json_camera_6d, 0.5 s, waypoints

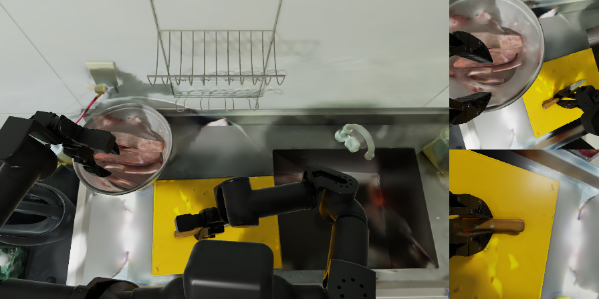R -91 272 1192, -39 38 84, -22 -92 32, 24. L -334 37 1032, 28 40 87, -27 90 -33, 56. Camera 1239, 2 -34 -94
{"right": {"position": [-0.091, 0.272, 1.192], "rotation": [-0.896, 0.061, -0.439, -0.219, -0.922, 0.320], "gripper": 0.024}, "left": {"position": [-0.334, 0.037, 1.032], "rotation": [0.919, 0.148, -0.365, -0.275, 0.905, -0.326], "gripper": 0.056}}

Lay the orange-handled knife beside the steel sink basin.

{"right": {"position": [-0.087, 0.249, 1.147], "rotation": [-0.897, 0.058, -0.439, -0.218, -0.920, 0.325], "gripper": 0.000}, "left": {"position": [-0.334, 0.037, 1.032], "rotation": [0.919, 0.146, -0.366, -0.273, 0.905, -0.326], "gripper": 0.056}}
